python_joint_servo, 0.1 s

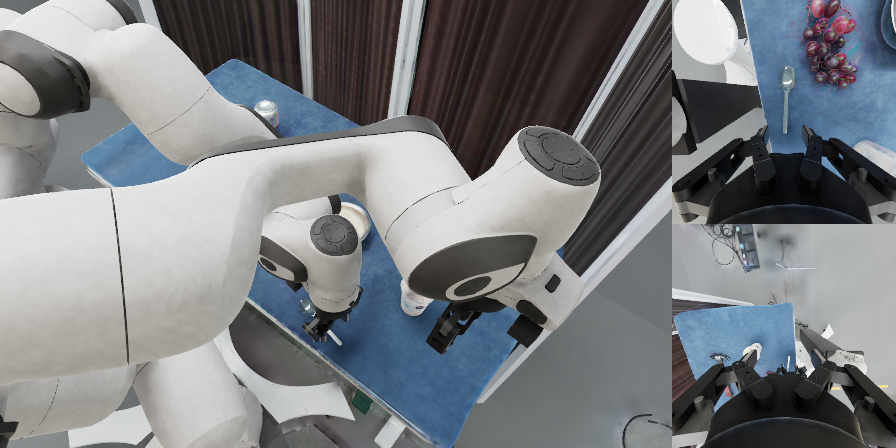R joints -11 -33 -22 -141 -13 107 19, 306 -477 347, -2 1 -100, -100 -2 2, 85. L joints -45 29 -18 -119 15 145 154, 268 -273 60, 0 0 -100, 100 -3 0, 52. Camera 3 -529 942, 42 40 -82, 70 -72 1
right.servo_j([-0.193, -0.580, -0.377, -2.454, -0.219, 1.875, 0.327])
right.gripper.move(0.085)
left.servo_j([-0.786, 0.500, -0.308, -2.075, 0.257, 2.537, 2.690])
left.gripper.move(0.052)

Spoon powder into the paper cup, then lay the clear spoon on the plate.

left.servo_j([-0.764, 0.522, -0.332, -2.060, 0.287, 2.536, 2.706])
